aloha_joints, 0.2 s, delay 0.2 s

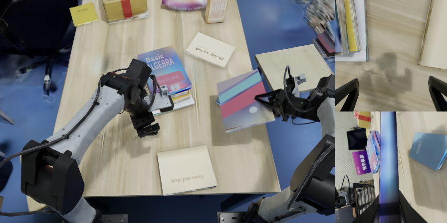R joints -31 97 71 -52 -61 4, 359 -293 171, 53 70 -48, -15 -48 -87, 18. L joints -25 99 84 -63 12 45, 314 67 136, 9 -28 -96, -95 -32 0, 97. Camera -35 9 842, 47 0 -88, -2 -100 -1
[-0.428, 1.726, 1.459, -1.096, 0.212, 0.793, 0.99, -0.536, 1.692, 1.240, -0.913, -1.061, 0.062, 0.18]

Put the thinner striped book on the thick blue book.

[-0.336, 1.658, 1.422, -1.130, 0.180, 0.818, 1.00, -0.388, 1.740, 1.345, -0.561, -1.124, 0.497, 0.00]
